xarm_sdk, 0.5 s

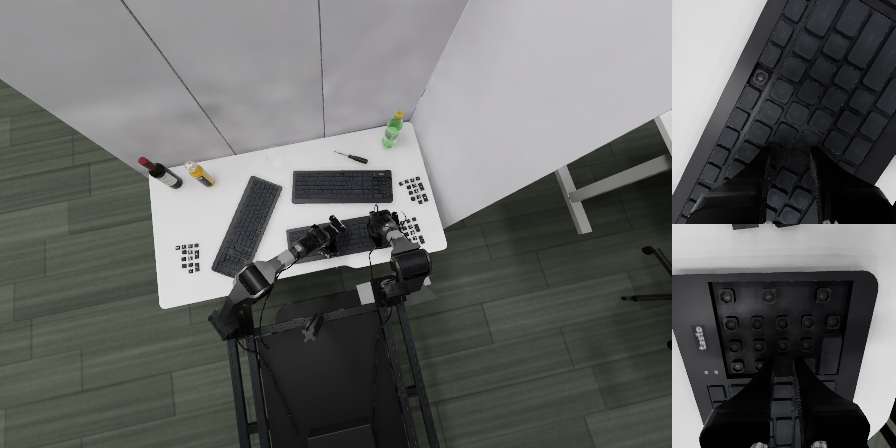R 231 -293 26, -2 0 -100, -100 3 2, 15. L 241 -104 26, 8 -13 -99, -86 -50 0, 31. Camera 49 -102 1230, 20 -4 -98, -19 -98 0
right.set_servo_cartesian([230.7, -293.4, 26.4, 178.6, -0.1, -91.5])
right.set_gripper_position(128)
left.set_servo_cartesian([240.6, -103.7, 26.1, -179.7, -8.9, -59.8])
left.set_gripper_position(268)

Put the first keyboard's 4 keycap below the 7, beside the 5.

right.set_servo_cartesian([230.4, -293.2, 43.1, 182.1, 0.0, -91.1])
right.set_gripper_position(97)
left.set_servo_cartesian([237.8, -103.4, 13.4, -179.9, -7.8, -60.2])
left.set_gripper_position(270)
